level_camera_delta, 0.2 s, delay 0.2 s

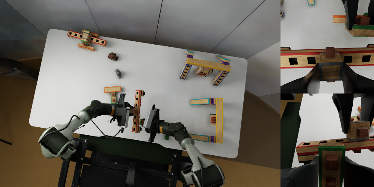R 16 1154 -20, -69 71 16, 19 -4 98, 31. L -40 1172 39, 73 68 0, -9 9 -99, 31. Camera 1295, 0 99 11, 100 0 0

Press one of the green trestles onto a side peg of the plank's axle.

R500500500500500500469 L509514469496509503469
